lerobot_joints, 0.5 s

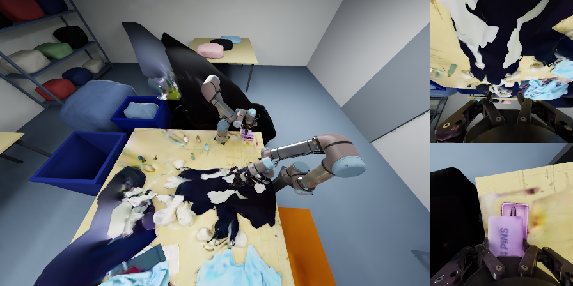R joints 197 -113 151 -128 -90 174, -200 -194 59, 0 0 -100, 92 40 0, 80. L joints 27 -86 130 -190 -69 -12, 463 -25 272, 67 -54 -51, 63 78 1, 66. Camera 751 66 1152, -46 -34 -82, -59 80 0
{"right_j1.pos": 197.5, "right_j2.pos": -112.9, "right_j3.pos": 150.9, "right_j4.pos": -128.3, "right_j5.pos": -90.2, "right_j6.pos": 174.3, "right_grip.pos": 91, "left_j1.pos": 26.8, "left_j2.pos": -85.8, "left_j3.pos": 129.6, "left_j4.pos": -189.9, "left_j5.pos": -69.4, "left_j6.pos": -12.3, "left_grip.pos": 76}

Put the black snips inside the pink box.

{"right_j1.pos": 191.7, "right_j2.pos": -112.7, "right_j3.pos": 152.0, "right_j4.pos": -129.5, "right_j5.pos": -90.1, "right_j6.pos": 171.5, "right_grip.pos": 74, "left_j1.pos": 26.8, "left_j2.pos": -85.8, "left_j3.pos": 129.5, "left_j4.pos": -189.9, "left_j5.pos": -69.4, "left_j6.pos": -12.3, "left_grip.pos": 76}
